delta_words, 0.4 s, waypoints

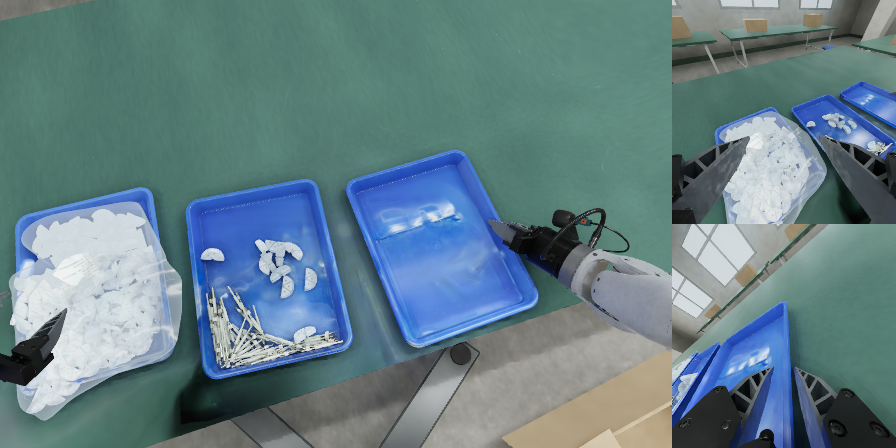R 295 831 373, -57 47 67, 77 59 24, 24. L -383 619 158, 23 57 79, 96 -2 -26, 83. Camera 858, 0 91 41, 100 0 0

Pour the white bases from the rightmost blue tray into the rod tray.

R right 40 up 40 near 20 tipright 1 open 54
